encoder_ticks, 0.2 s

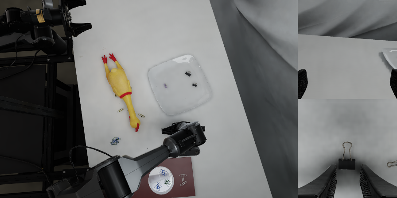R joints 13 135 -104 6 63 110, 450 -170 15, 1 10 -99, -99 16 1, 28. L joints 11 1 -1 -3 17 0, 182 309 196, 98 5 -18, 6 -100 5, 100. Camera 319 -160 757, 4 19 -98, 98 -21 0
2199,3589,869,2118,2760,3301,28,2171,2059,2038,2018,2237,2050,100

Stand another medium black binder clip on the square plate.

2097,3541,947,2341,2732,3063,28,2171,2059,2038,2018,2237,2050,100
